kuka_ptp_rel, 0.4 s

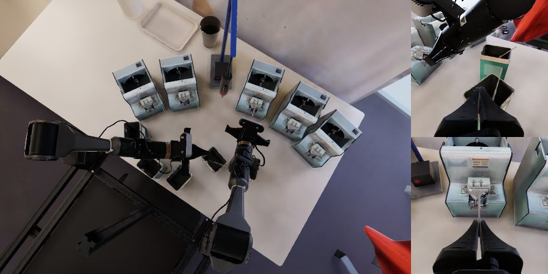R joints 20 101 -50 18 -8 -14, 441 -176 120, 77 18 -61, 22 -97 0, 2. L joints -58 95 -47 1 -20 -1, 250 -96 167, 49 -76 -43, -85 -53 -1, 0. Camera 171 -138 989, 15 9 -98, 55 -84 1

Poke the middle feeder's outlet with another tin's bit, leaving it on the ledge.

R: PTP_REL {A1 -0.17, A2 1.52, A3 -2.38, A4 0.74, A5 0.91, A6 -0.85}
R: GRIP(0.0)
L: PTP_REL {A1 0.06, A2 0.00, A3 0.00, A4 0.00, A5 0.00, A6 0.00}
